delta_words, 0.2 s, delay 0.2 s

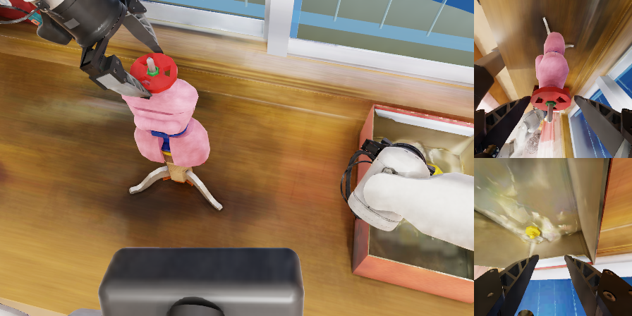R 319 729 412, 44 69 58, -78 -2 62, 49. L -130 497 428, 52 85 -4, 8 0 100, 82. Camera 854, -1 87 49, 100 1 0

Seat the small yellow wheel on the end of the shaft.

R right 17 down 11 away 1 tipnear 3 cw 5 tipleft 3 open 1 L right 0 open 1
